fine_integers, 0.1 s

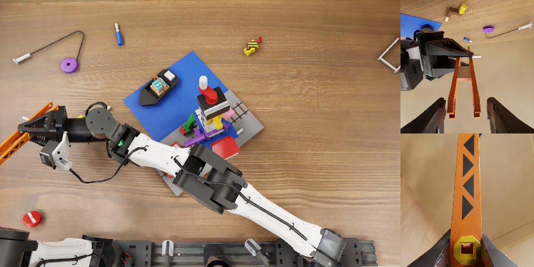R 271 424 177, -7 98 20, 41 -16 90, 22. L 175 464 233, 81 -34 -48, 38 92 -1, 37. Camera 29 21 890, 31 1 -95, -1 -100 -1
27095,42355,17720,-3017,-17522,-21235,2184,17536,46405,23280,4019,20468,-2437,3682

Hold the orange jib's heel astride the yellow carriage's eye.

27118,42357,17346,-3043,-17554,-21174,0,17235,46501,22879,3996,20502,-2653,3612
